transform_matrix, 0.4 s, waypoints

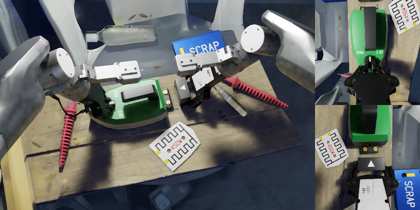R 491 -86 84, -2 64 -77, 100 3 0, 56. L 485 107 136, 0 -34 -94, -100 -2 0, 10. Camera 124 68 1119, 32 -7 -95, -22 -97 0
right matrix: -0.019 1.000 -0.021 0.491 0.765 0.028 0.644 -0.086 0.644 -0.004 -0.765 0.084; gripper: 0.056
left matrix: 0.022 -1.000 0.004 0.485 -0.939 -0.022 -0.343 0.107 0.343 0.003 -0.939 0.136; gripper: 0.010

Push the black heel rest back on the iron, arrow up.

right matrix: -0.016 1.000 -0.018 0.492 0.765 0.024 0.644 -0.079 0.644 -0.003 -0.765 0.082; gripper: 0.015
left matrix: -0.152 -0.987 -0.057 0.485 -0.927 0.163 -0.338 0.107 0.343 0.002 -0.939 0.136; gripper: 0.000
